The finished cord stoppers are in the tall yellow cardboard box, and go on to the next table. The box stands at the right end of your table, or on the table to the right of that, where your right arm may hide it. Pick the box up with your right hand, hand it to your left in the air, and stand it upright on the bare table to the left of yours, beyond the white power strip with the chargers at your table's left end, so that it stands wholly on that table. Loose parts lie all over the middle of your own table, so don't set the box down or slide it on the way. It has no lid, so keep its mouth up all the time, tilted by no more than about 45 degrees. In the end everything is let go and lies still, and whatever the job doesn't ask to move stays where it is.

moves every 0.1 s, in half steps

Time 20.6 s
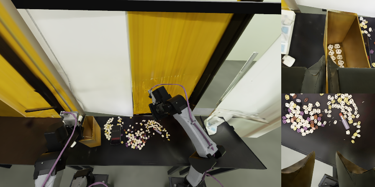C545 R527642339477587543591505540035 L415644323492547588600503508004

L425492491498480500497
L427490493498482500497
L427492497498482498497
L425496497496482498497
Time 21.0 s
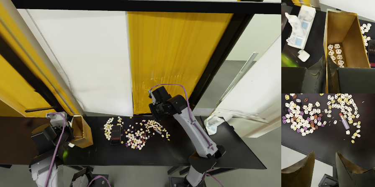C545 R527642339477587543591505540035 L400643321477547585597503524004

L424494499498484498497
L420490499500484498497
L422490501500484498497
L422490501500484500497
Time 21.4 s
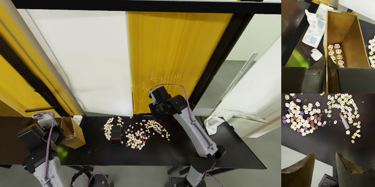C545 R527642339477587543591505540035 L386643320467549581593502537004

L418492500500484500497
L417492498500484500497
L415490498502484500497
L414492500502484498497
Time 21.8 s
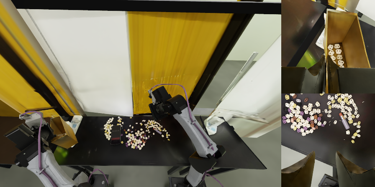C545 R527642339477587543591505540035 L374642319459548577589503546004

L416492500500484498497
L414494500500484498497
L411494498500484498497
L411496496500484498497
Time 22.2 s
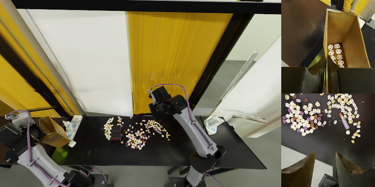C545 R527642339477587543591505540035 L358641319450548572583502556004

L411498498500484498497
L409498498500484498497
L409498496500484498497
L405500495500484498497
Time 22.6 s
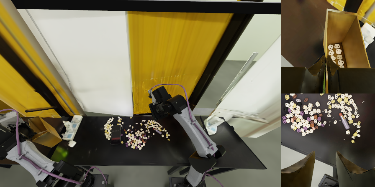C545 R527642339477587543591505540035 L346641319446548569579503561004

L405500495500482498497
L405500495500482496497
L405502493500482496497
L401502491500480496497
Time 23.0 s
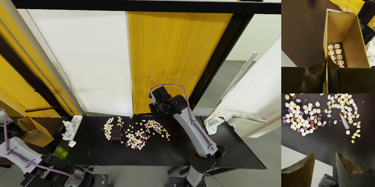C545 R527642339477587543591505540035 L330640319441548565575503566004

L403504491502480496497
L403512491502478496497
L403518491502478496497
L405522491500478496497
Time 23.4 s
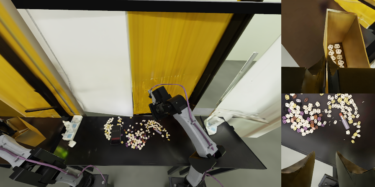C545 R527642339477587543591505540035 L315641319436548560570503572004

L413540490500480496497
L418556487502480496497
L426564487501482494497
L445584487499484492497
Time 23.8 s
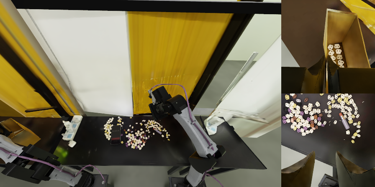C545 R527642339477587543591505540035 L303646318431546556565504576004

L459598490499486490497
L475612488499488488497
L487604487499490484497
L493606485496492482497
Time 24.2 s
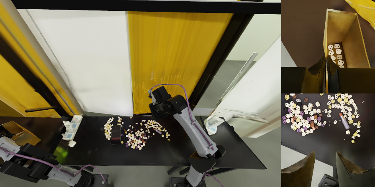C545 R527642339477587543591505540035 L299655319429544555563505577004

L495594486497492486497
L497590486497492486497
L499590486497492484497
L499584486497494484497
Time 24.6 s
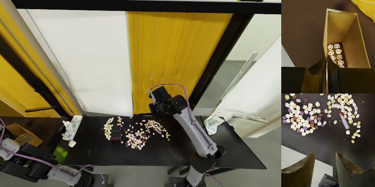C545 R527642339477587543591505540035 L299661319429544555563505578004

L499578488499494486497
L499572488499494486497
L501572488499494486497
L501568488499494486497
